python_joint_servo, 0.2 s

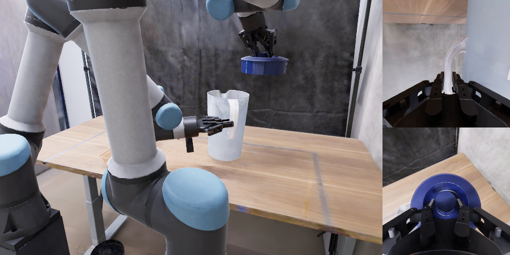R joints -194 -96 99 -126 -99 13, 567 -292 428, 48 -28 -83, -50 -87 0, 41. L joints -227 -67 117 -56 -251 2, 488 -198 191, 40 -91 10, 91 40 7, 17. Camera -367 -376 486, 88 33 -34, 35 -94 0
right.servo_j([-3.385, -1.680, 1.730, -2.195, -1.731, 0.234])
right.gripper.move(0.041)
left.servo_j([-3.968, -1.169, 2.039, -0.971, -4.375, 0.039])
left.gripper.move(0.017)

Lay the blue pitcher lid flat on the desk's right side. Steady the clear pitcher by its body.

right.gripper.move(0.002)
left.servo_j([-3.968, -1.170, 2.036, -0.972, -4.374, 0.040])
left.gripper.move(0.000)
